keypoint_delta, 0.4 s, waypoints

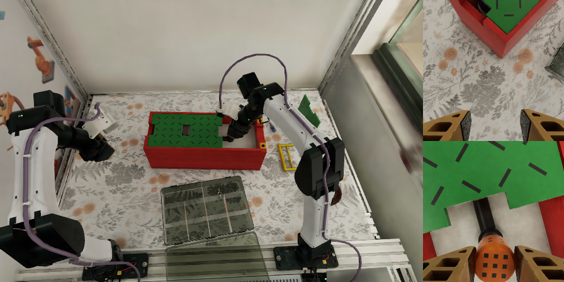R 81 719 518, -40 91 14, 29 -3 96, 31. L -310 630 388, 36 87 34, 68 0 -74, 41. Camera 879, 1 84 54, 100 -1 0

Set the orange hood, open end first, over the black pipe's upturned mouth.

R497499500510499527492501467 L500500500497500503503500497
